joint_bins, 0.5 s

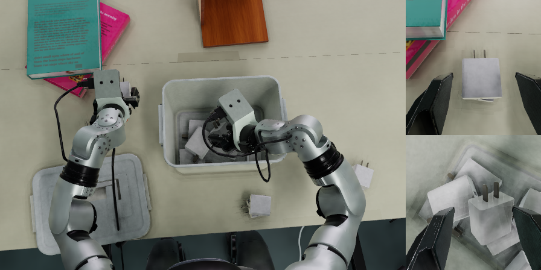R joints -64 -45 27 6 101 74 -28, 323 -45 85, 36 48 -80, 54 -81 -24, 54. L joints -62 39 -28 18 -77 50 38, 433 176 69, 75 0 -66, 2 -100 2, 60. Camera 78 7 918, 28 -1 -96, -5 -100 0

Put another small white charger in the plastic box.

133 89 99 107 132 133 151 176 130 120 118 149 145 110 109 84
